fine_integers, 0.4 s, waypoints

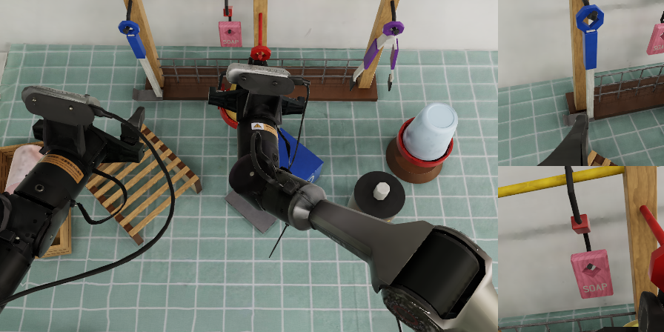R 471 7 191, 98 2 -22, -2 -98 -17, 13. L 356 204 252, 88 -22 -43, -24 -97 0, 74. Camera -4 -1 862, 41 2 -91, 2 -100 -2
47073,716,19142,-23537,1872,-18811,1269,35577,20398,25231,25308,-3101,16031,7392

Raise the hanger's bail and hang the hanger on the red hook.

47787,288,17919,-24648,315,-19496,0,35578,20379,25211,25312,-3112,16026,7430
